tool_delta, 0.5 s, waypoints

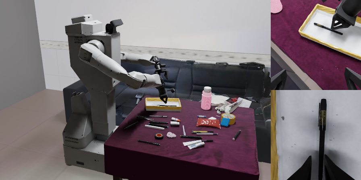R 261 832 1980, 32 94 9, -4 11 -99, 19. L 258 692 2203, 29 65 -71, -93 0 -38, 89. Base. Head 0 60. Camera 880, 0 34 94, 100 0 0

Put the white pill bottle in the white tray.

R529578452495503504510 L500500500 B500500501
